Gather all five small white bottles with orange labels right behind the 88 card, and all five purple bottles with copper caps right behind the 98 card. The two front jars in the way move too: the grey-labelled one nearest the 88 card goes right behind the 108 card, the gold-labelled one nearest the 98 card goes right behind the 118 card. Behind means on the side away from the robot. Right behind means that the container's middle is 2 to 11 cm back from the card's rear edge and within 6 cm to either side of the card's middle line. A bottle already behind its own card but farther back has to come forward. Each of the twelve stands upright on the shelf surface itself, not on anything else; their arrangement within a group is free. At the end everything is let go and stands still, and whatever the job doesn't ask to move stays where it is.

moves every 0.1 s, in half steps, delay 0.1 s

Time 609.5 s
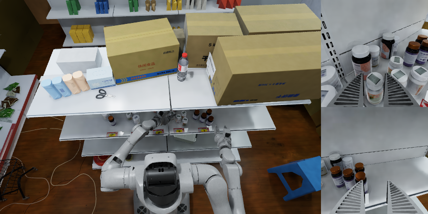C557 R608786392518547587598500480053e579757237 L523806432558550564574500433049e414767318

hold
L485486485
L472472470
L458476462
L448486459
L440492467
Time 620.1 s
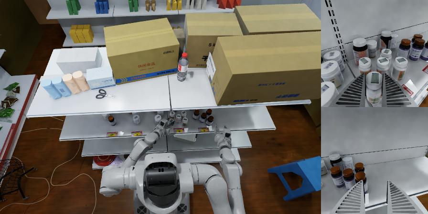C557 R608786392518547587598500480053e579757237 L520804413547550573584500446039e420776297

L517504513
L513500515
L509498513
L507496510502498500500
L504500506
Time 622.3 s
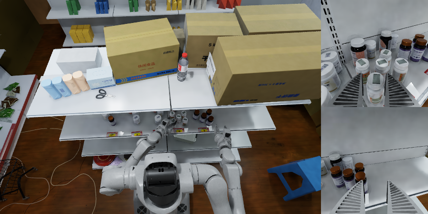C557 R608786392518547587598500480053e579757237 L521804414546549574585500447053e422777297

L447496451498492500500
L438502461498492500500
L435502473498492500500
L435500482498492500500
L437496487498490498500
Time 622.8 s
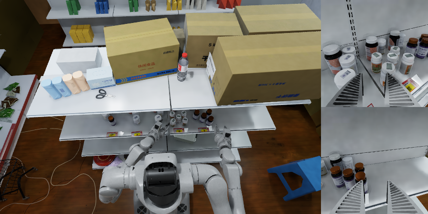C557 R608786392518547587598500480053e579757237 L505802408540549577589501454053e416776284

L437496489498490498505
L437498489498490500505
L438496491498488500500
L436498491498488498500
L436500491498486498500
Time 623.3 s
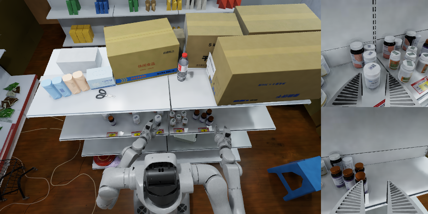C557 R608786392518547587598500480053e579757237 L487800408531549581593501464057e412774275

L438500493498486498500
L438496497498486498500
L436496497498484498500
L436498497498484498500
L436500495498484498500
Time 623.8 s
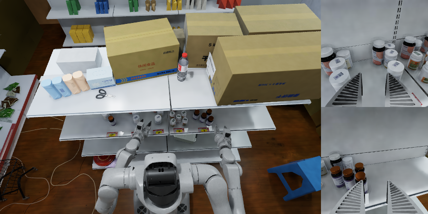C557 R608786392518547587598500480053e579757237 L468798408519549585597501478057e412772267

L436500497498484498500
L436500497498482498500
L436498497498482500500
L436498497498484498500
L436498499500484498500
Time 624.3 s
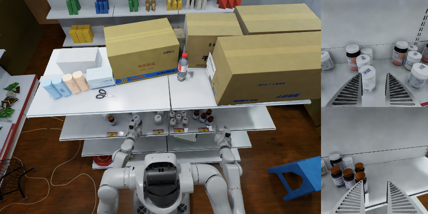C557 R608786392518547587598500480053e579757237 L450797409505550587600501493057e415772262

L438500499498482498500
L434498500500482498500
L436496503500484498500e502500498
L436496503500484498500e500500500
L434494502500484500500
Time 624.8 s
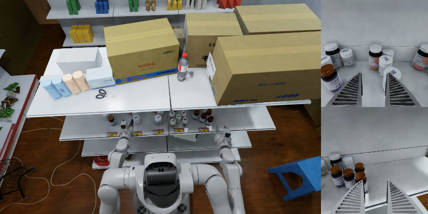C557 R608786392518547587598500480053e579757237 L431796409492550586600500509057e417773259

L436496503498486500500
L436498503498486498500
L436496503500486498500
L438496503500488498500
L464500500498494498500
